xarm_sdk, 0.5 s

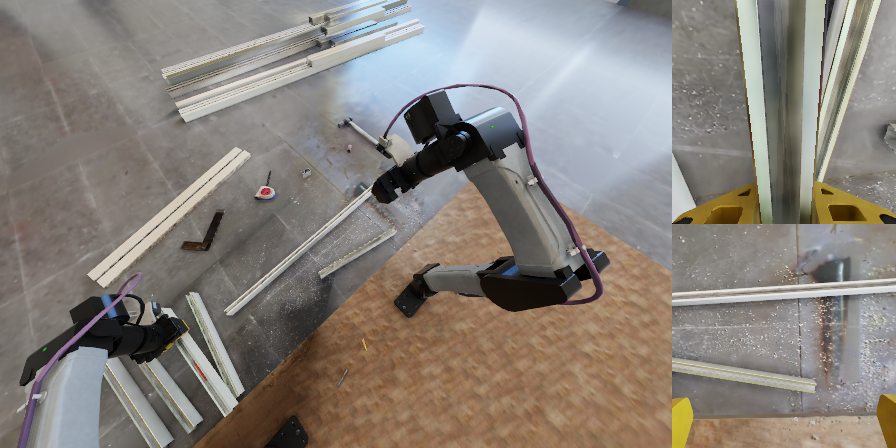R 269 -361 314, 44 -1 -90, -3 -100 0, 92. L 398 320 107, 1 0 -100, 11 -99 0, 18. Camera 128 -32 729, 32 -30 -90, -68 -74 0
right.set_servo_cartesian([268.9, -360.7, 313.9, 179.9, -26.2, -1.5])
right.set_gripper_position(840)
left.set_servo_cartesian([398.2, 320.0, 106.5, -179.9, -0.7, 6.0])
left.set_gripper_position(167)

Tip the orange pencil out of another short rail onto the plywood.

right.set_servo_cartesian([269.0, -360.7, 313.8, 179.9, -26.2, -1.5])
right.set_gripper_position(847)
left.set_servo_cartesian([321.4, 210.6, 126.2, -179.6, -6.8, 13.5])
left.set_gripper_position(0)
